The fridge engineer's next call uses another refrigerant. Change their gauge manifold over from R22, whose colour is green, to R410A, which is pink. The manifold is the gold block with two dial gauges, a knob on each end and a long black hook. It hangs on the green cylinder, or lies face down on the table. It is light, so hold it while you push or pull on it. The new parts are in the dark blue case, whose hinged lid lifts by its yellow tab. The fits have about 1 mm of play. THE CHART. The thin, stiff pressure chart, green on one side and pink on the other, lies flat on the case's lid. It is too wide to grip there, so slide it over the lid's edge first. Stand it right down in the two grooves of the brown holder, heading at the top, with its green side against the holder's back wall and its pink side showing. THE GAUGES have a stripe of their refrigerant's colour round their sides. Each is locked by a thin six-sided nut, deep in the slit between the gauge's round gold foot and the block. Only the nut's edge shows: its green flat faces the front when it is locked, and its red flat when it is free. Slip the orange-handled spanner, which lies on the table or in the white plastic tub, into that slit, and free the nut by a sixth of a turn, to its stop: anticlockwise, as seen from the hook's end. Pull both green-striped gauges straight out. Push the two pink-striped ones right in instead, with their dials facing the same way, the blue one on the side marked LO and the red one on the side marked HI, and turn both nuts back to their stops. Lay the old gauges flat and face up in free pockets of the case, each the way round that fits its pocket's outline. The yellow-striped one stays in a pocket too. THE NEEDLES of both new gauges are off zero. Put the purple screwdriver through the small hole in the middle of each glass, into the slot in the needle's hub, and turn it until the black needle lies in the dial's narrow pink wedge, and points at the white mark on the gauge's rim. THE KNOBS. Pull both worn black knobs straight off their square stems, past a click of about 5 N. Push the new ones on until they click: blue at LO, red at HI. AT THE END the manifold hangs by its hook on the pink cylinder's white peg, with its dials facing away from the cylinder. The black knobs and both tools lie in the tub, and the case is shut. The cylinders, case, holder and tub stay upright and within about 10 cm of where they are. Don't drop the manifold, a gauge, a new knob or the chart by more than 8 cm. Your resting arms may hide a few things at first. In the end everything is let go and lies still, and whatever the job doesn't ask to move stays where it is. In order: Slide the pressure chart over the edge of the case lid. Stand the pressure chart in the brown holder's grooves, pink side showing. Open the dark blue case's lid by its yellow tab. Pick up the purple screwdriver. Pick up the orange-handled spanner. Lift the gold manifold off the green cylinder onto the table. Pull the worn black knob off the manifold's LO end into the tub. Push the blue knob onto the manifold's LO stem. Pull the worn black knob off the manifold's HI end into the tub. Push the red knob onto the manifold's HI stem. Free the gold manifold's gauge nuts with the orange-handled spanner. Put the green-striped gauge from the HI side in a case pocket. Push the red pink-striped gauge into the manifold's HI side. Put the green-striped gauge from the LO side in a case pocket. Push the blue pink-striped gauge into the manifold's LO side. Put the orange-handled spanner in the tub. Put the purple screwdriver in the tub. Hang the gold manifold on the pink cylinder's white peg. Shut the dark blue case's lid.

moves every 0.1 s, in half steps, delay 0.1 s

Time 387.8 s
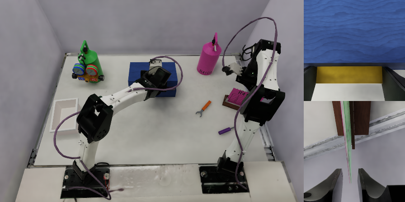C559 R620694386505600496542502591018 L501702403497559580600505500070

L503360560547494484500
L503366558543494484500
L502348572551494483500
L502348572551494483500
